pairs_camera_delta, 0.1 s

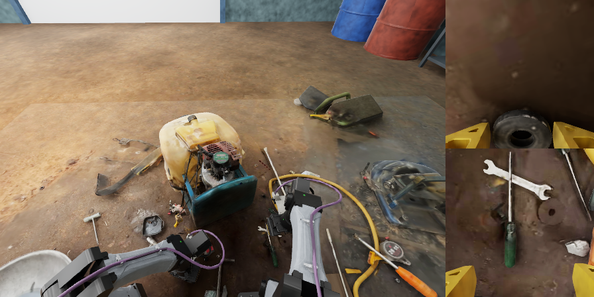R 213 288 717, -2 60 80, 99 -10 10, 58. L -131 458 734, -1 70 72, 95 22 -20, 38. Camera 1106, 1 -70 -72

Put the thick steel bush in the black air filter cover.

R: position x=+0 y=+0 z=+0 rotation rx=+0.0 ry=+0.0 rz=+0.0 grip=+1 | L: position x=-7 y=-24 z=-33 rotation rx=-0.3 ry=-0.6 rz=-0.4 grip=-38
